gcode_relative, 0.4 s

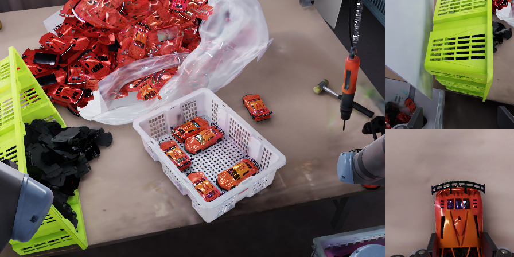R 319 -610 22, 33 -6 -94, -18 -98 0, 57. L 373 363 425, 49 0 -87, 1 -100 0, 87. Camera -219 214 1095, 62 -29 -73, -42 -91 0

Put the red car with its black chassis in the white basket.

T1 G91 G1 X-6.1 Y14.0 Z60.7 A0.1 B0.2 C-1.9 S29.7
T2 G91 G1 X0.0 Y0.0 Z0.0 A0.0 B0.0 C0.0 S87.2
